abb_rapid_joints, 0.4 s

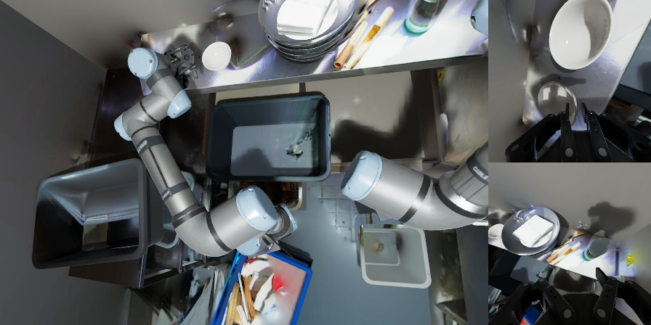R joints 44 -102 43 -52 -69 -41, 371 -362 721, 50 0 -87, -2 -100 -1, 87. L joints -77 -94 -77 -71 83 102, 651 289 467, 49 0 -87, -87 1 -49, 30. Camera -3 -1 1206, 29 21 -93, -27 -92 -29
T_ROB_R: MoveAbsJ [43.8,-102.1,43.0,-52.5,-69.3,-41.4], vmax, fine, tool0;
T_ROB_R: g_MoveTo 87.5;
T_ROB_L: MoveAbsJ [-76.6,-93.6,-76.8,-70.7,83.5,101.8], vmax, fine, tool0;
T_ROB_L: g_MoveTo 29.8;

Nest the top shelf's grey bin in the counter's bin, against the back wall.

T_ROB_L: MoveAbsJ [-70.0,-88.0,-71.6,-83.8,80.8,108.4], vmax, fine, tool0;
